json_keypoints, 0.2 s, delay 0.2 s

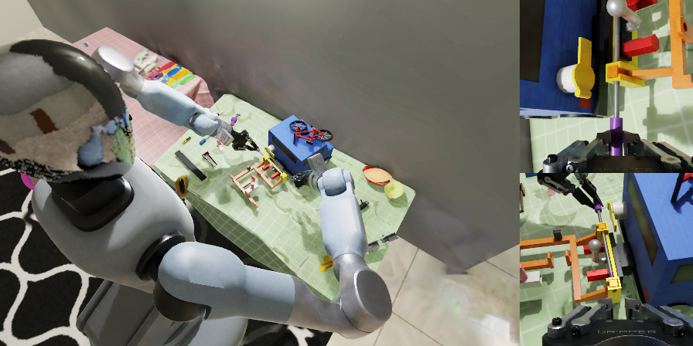R 536 -77 141, 22 61 -77, 94 -34 0, 14. L 587 162 60, 55 -37 -75, -76 14 -63, 13. Camera -15 -393 1122, 41 36 -84, 67 -75 0
{"right": {"points": [509.9, -149.3, 232.5, 519.9, -70.9, 140.6, 551.6, -82.2, 140.6]}, "left": {"points": [520.9, 206.0, 150.1, 574.7, 164.2, 49.9, 600.2, 159.6, 71.0]}}

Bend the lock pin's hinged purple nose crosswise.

{"right": {"points": [509.8, -149.3, 232.5, 520.0, -70.9, 140.7, 551.3, -82.0, 140.7]}, "left": {"points": [518.9, 192.5, 150.8, 576.7, 149.7, 54.2, 592.1, 147.0, 66.7]}}
